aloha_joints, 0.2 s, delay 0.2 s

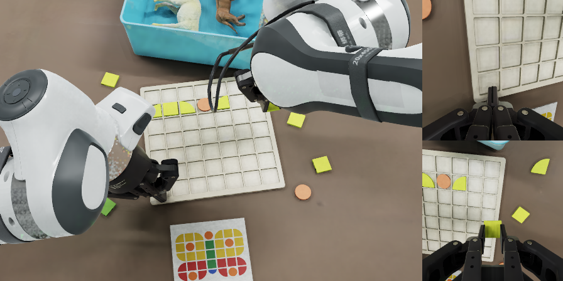R joints 3 14 32 -117 -5 130 22, 472 -60 81, -1 6 -100, 30 -95 -6, 23. L joints -20 -8 -28 -156 -52 160 -7, 329 104 19, 7 -36 -93, 16 -92 36, 0. Camera -2 1 860, 46 3 -89, 7 -100 0
[-0.351, -0.145, -0.492, -2.728, -0.914, 2.795, -0.120, 0.00, 0.057, 0.237, 0.555, -2.047, -0.092, 2.263, 0.386, 0.27]

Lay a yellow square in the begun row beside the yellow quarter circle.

[-0.368, -0.117, -0.497, -2.730, -0.963, 2.827, -0.094, 0.01, 0.176, 0.567, 0.490, -1.680, -0.127, 2.098, 0.534, 0.00]
